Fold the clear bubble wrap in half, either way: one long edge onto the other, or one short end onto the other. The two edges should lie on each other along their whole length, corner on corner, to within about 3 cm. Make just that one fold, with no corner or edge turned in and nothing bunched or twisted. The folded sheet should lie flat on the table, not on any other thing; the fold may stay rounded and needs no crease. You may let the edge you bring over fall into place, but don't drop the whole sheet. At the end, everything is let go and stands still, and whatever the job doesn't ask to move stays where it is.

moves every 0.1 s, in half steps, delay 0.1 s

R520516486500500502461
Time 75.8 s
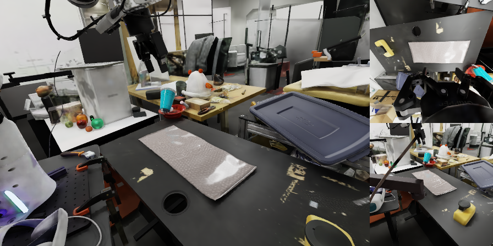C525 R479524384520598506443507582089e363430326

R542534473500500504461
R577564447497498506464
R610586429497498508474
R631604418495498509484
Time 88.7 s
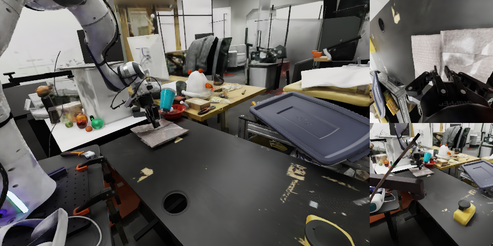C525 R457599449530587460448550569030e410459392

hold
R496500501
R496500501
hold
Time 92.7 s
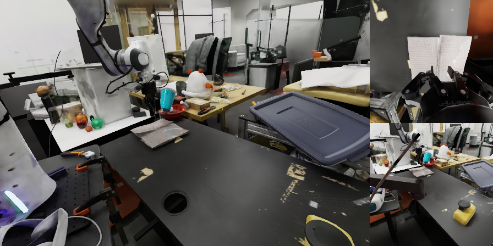C525 R456587449503600492440508579050e412445374

R494568501513500506500
R493554505510500501500
R495544507508500499500
R499534506506500499500
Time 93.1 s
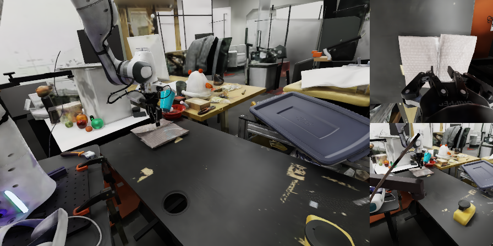C525 R455597448499600497440501580050e417449376

R503530504504500497500
R506520503504500497500
R509514505505500495500
R510508503505500495460
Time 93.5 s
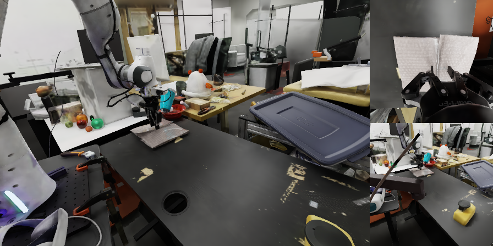C525 R454600448497600498440500580050e419451377

R512506503505500495460
R510504503505500495460
R510504503505500495463
R508506501503498494473
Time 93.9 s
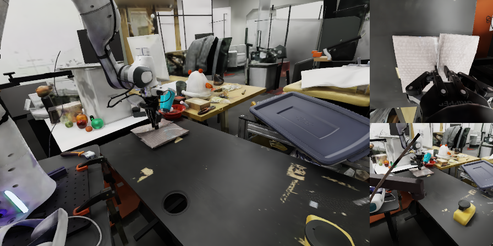C525 R455600449498600499440500580022e419451377

R502506498500498496483
R498504498500498498491
R497500496500500498491
R499500496500502500491
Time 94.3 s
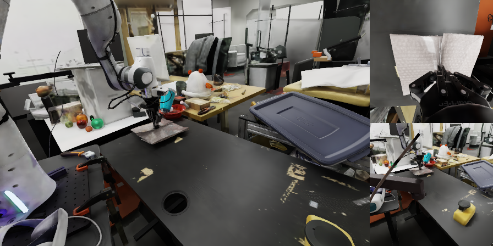C525 R456601450499600500439500579009e419452378

R499498496
R499498496
R500498496
R500498496
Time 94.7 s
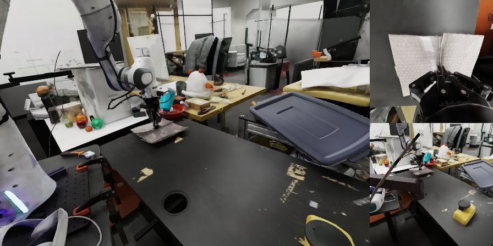C525 R455601450500600500439500580009e419452378

R500498496
R500498496
R500498496
R500498496
R500498496
R500498496
R498498498
R498498498
R498498498
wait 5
R510492485
R522486469
R539480446498498498492
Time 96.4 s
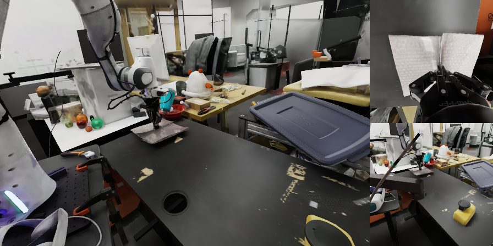C525 R457601448500600500440500580009e420451376

R551478430496498498492
R558474423495498495492
R561472419491496493492
R563450417480496485492
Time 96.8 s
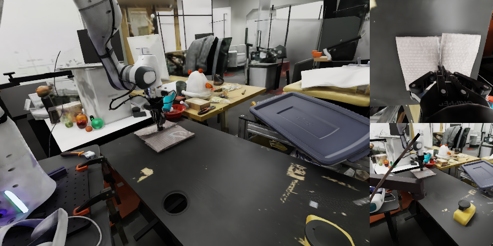C525 R464599438501600499441501581009e420449372

R561430419471496476492
R555402428463496471492
R546382441460500467492
R536368454464500469492
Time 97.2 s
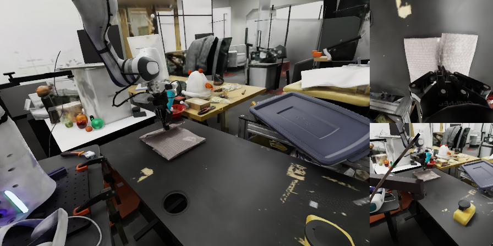C525 R474589424512598482440522577009e414443368

R535362462469502472492
R536360468473502474492
R538362469475502477492
R536362470475500477492
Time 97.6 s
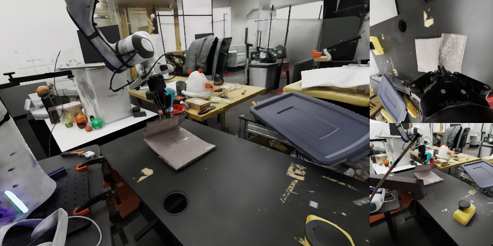C525 R478569417524591467444541572009e405437363

R534364474476500479492
R533366476480500481492
R535368476484500484492
R537368474487498488492
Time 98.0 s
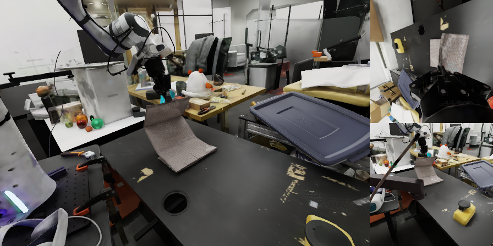C525 R482552412531585457449553568009e399433358

R538370472489498491492
R538370469489496491492
R540370469489496493492
R535384474489496493492
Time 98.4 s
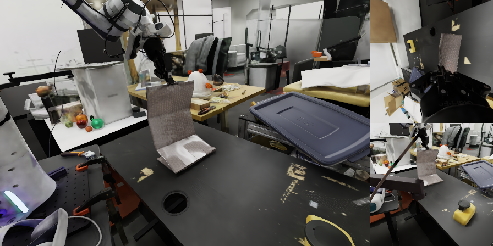C525 R487533406536580452453560565009e394431352

R533400480491496495492
R525434491492496497492
R518464502496496500492
R513486508
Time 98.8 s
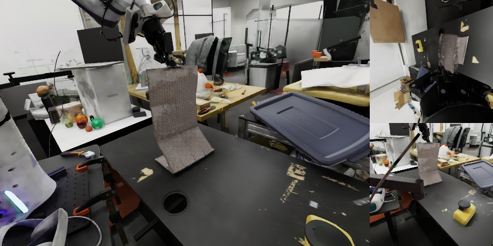C525 R490520401538577449455564563009e390429347

R513494512
R513496512
R513496512
R511496511
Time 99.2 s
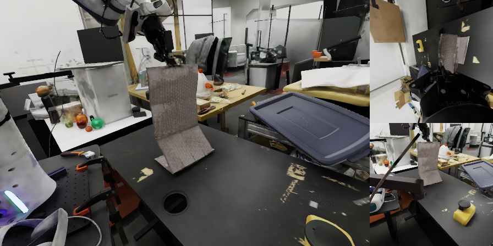C525 R490519400539577449455564562009e390429347

R510498513
R507500511
R503504508
R501504504
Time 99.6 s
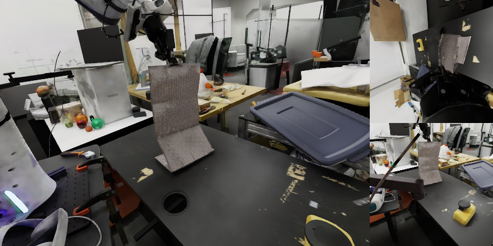C525 R491518402539577449453564561009e390430348

hold
hold
hold
hold
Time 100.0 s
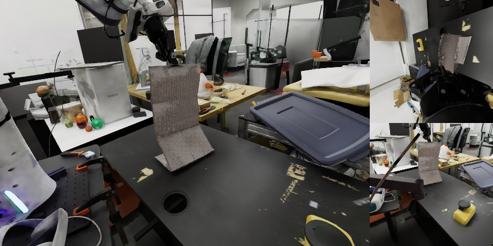C525 R492518402539577449453564561009e391430348

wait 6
R506488483
R517480464498500498492
R535462434
R549452411496498498492
R560450393
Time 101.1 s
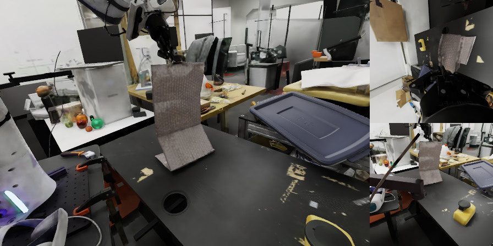C525 R495515397539576448455566561009e391430347

R563456385496498498492
R565476383496496498492
R567494387496494498492
R568514390498494498492
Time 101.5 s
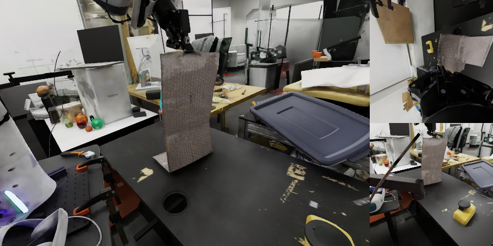C525 R506508380540573444457569559009e390429342

R568528392499492496492
R572540396499492496492
R571548400497492496492
R572560406497494496492
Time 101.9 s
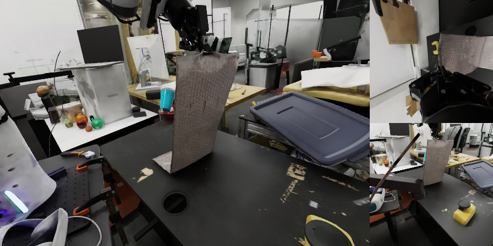C525 R517510362541570442459572557009e391429340

R576568411496494498492
R579578415496494498492
R579584417497494496492
R578592421497496496492
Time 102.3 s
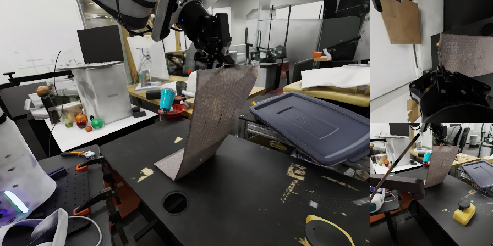C525 R527517346543567439460574553009e396430340

R576598425499496494492
R575604429
R577608433
R576612437
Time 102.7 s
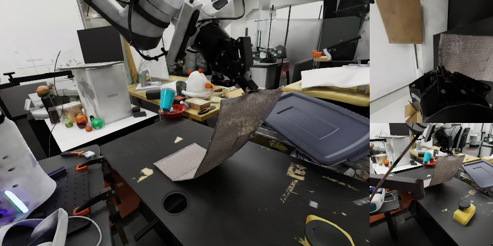C525 R536529333545564438460577550009e405433343

R574618439
R569612448
R562604457
R552586470
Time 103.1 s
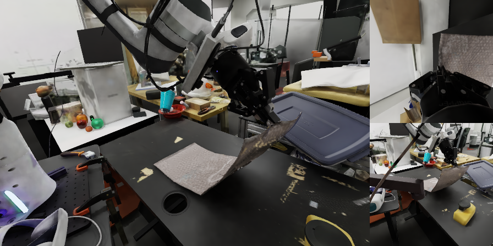C525 R544544323545564438460577550009e416438346

R545570479
R533546490504498497492
R524530499504498497492
R518520504506498497492
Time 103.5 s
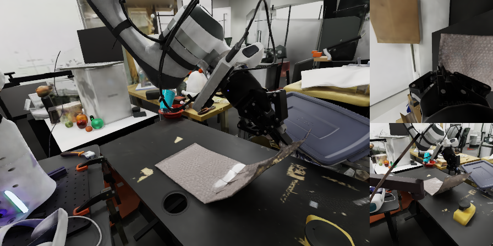C525 R548552318545563437460577549009e424442348

R513516506506498497492
R511514505508498497492
R509516505508498497492
R508514503506498499492
